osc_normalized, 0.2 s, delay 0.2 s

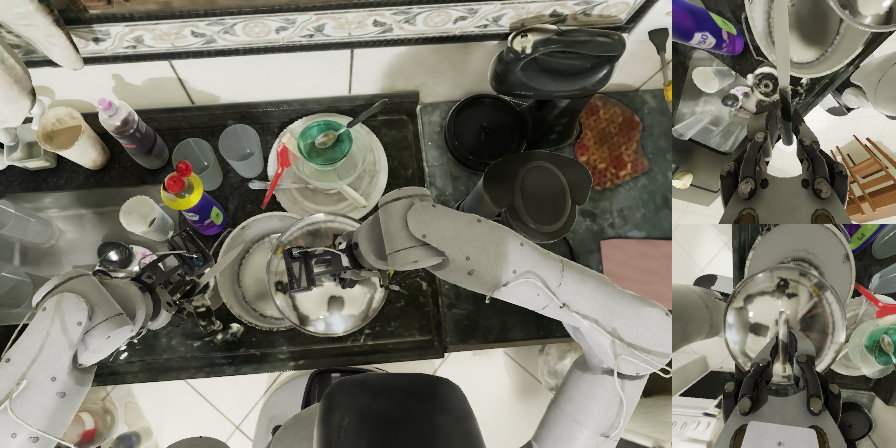R 343 76 217, -12 48 -87, 97 23 -1, 13. L 277 319 232, 18 -17 -97, -69 -72 0, 14. Camera 221 54 1073, 23 1 -97, 5 -100 0

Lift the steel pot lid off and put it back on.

[0.001, -0.316, 0.000, 0.007, -0.002, -0.145, 1.00, 0.077, -0.270, -0.127, 0.022, 0.024, 0.003, 1.00]
